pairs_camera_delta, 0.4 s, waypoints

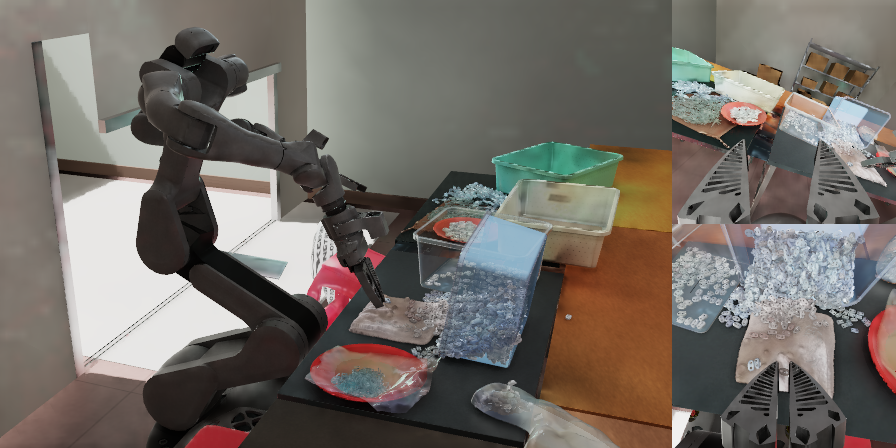R 101 180 1793, 42 88 21, -22 33 -92, 18. L 65 -104 2176, 87 45 -21, -23 0 -97, 119. Camera 827, 0 -94 -34

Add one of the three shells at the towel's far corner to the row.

R: position x=+1 y=-2 z=+1 rotation rx=+0.4 ry=-0.1 rz=-0.8 grip=+14
